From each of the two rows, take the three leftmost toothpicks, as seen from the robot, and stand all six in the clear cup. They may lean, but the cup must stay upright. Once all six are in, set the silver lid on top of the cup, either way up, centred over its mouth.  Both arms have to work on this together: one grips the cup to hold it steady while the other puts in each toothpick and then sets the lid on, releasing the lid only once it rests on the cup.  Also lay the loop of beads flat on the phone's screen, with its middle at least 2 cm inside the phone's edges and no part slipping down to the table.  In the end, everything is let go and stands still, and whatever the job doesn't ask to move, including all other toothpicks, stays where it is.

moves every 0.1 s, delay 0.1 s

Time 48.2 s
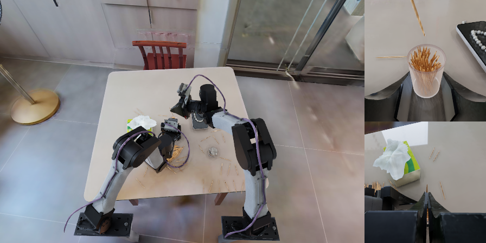C556 R485687392407521529530500595001 L489713393516499599599502484041

R510547497496500499500
R511541498496500499500
R509529499
R508523499
R507522498497500499500
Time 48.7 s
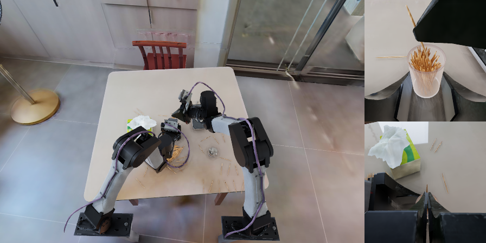C556 R486694391407521529529500596001 L489713393516499599599502484041

R507523497496500499500
R507524497496500499514
R507524497495501499511
R507522497495501499508
R504515498497500499500
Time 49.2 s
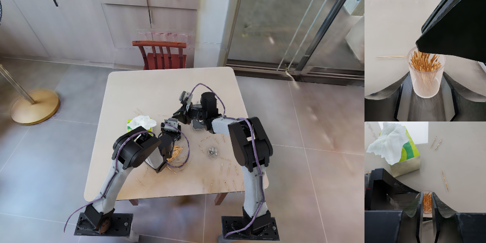C556 R487698391407521529529501596011 L489713393516499599599502484041

R501504499
hold
R506495498
R513492497
R532485489497503498500
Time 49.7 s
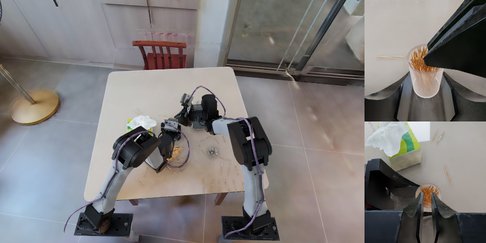C556 R489701390407523528529503596011 L489713393516499599599502484041

R547474482496506497500
R556474470487515491514
R555473465482521488514
R545480462478526484509
R539493461474529482500
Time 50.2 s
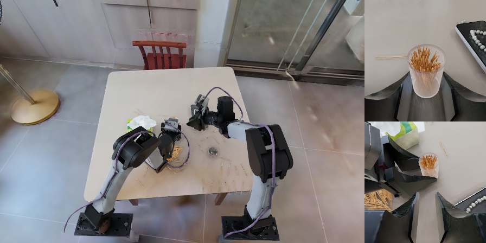C556 R507695382413532538543511590025 L489713393516499599599502484041

R539506461469532480500
R539513458466533480500
R539514454465534480500
R541511452466534479500
R543509450466535479500
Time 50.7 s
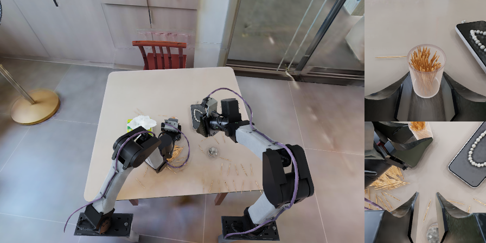C556 R519695369438561549573525563025 L489713393516499599599502484041

R544505451468535479500
R543498453470535479500
R543493454472534478500
R543494453472534478500
R543496450471534478500
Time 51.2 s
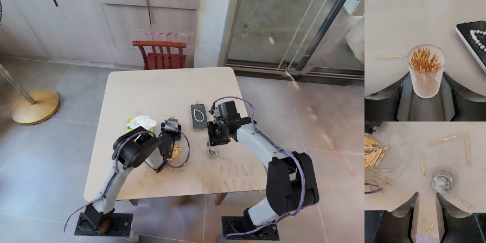C556 R531700354471589536595523521025 L489713393516499599599502484041

R542506450472532479500
R540515452473530479500
R531527463479522483500
R523533472485515487500
R518528479491509490500
